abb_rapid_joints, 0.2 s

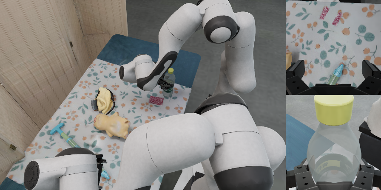R joints 21 18 -8 -131 -19 94 121, 313 -269 134, -67 -51 -53, -61 79 0, 57. L joints 54 6 -33 -121 -11 102 154, 439 364 240, -28 -35 -89, -14 93 -33, 85. Camera 220 535 1068, 18 -57 -80, -95 -30 0
T_ROB_R: MoveAbsJ [21.2,17.8,-8.1,-130.8,-19.0,93.5,120.6], vmax, fine, tool0;
T_ROB_R: g_MoveTo 57.0;
T_ROB_L: MoveAbsJ [53.7,5.9,-32.8,-120.7,-10.6,102.1,154.0], vmax, fine, tool0;
T_ROB_L: g_MoveTo 84.7;

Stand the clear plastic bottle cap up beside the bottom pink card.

T_ROB_R: MoveAbsJ [21.3,17.3,-8.1,-131.0,-19.2,93.1,120.5], vmax, fine, tool0;
T_ROB_R: g_MoveTo 30.2;
T_ROB_L: g_MoveTo 85.0;
